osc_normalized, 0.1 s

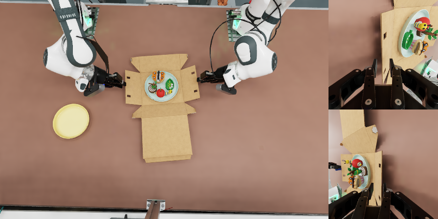R 423 -197 73, -6 64 -77, 6 -76 -64, 29. L 385 212 67, -15 -65 -74, 7 -76 65, 30. Camera 838 29 927, -32 -1 -95, -2 100 0

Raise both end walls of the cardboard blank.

[0.002, -0.002, 0.000, 0.000, 0.000, 0.000, 0.35, 0.000, 0.000, 0.000, 0.000, 0.000, 0.000, 0.32]
